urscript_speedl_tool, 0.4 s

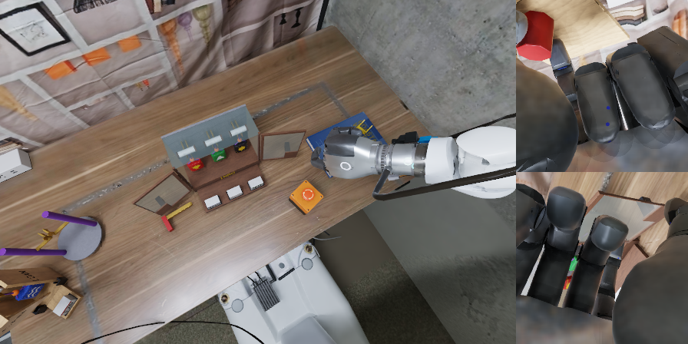R 179 523 245, 1 67 74, 100 1 -1, 42, tips -53 -133 240, -50 -187 240, -11 -127 172, 11 -127 167, 23 -134 139. L -472 452 -136, -11 93 36, -73 -32 61, 20, tips -69 150 219, -70 180 220, -32 148 128, -13 151 125, 2 166 111. Camera 776, 0 94 33, 100 0 0

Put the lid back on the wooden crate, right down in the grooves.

speedl(in_tool([0.000, 0.000, 0.000, 0.00, 0.00, 0.00]), a=5) # right
rq_move(139) # right
set_thumb([0.000, 0.000, 0.000]) # right
set_index([0.000, 0.000, 0.000]) # right
set_middle([0.000, 0.000, 0.000]) # right
set_ring([0.000, 0.000, 0.000]) # right
set_little([0.000, 0.000, 0.000]) # right
speedl(in_tool([0.060, 0.006, 0.097, 0.32, -0.03, -0.37]), a=5) # left
rq_move(255) # left
set_thumb([0.000, 0.000, 0.000]) # left
set_index([0.000, 0.000, 0.000]) # left
set_middle([0.000, 0.000, 0.000]) # left
set_ring([0.000, 0.000, 0.000]) # left
set_little([0.000, 0.000, 0.000]) # left
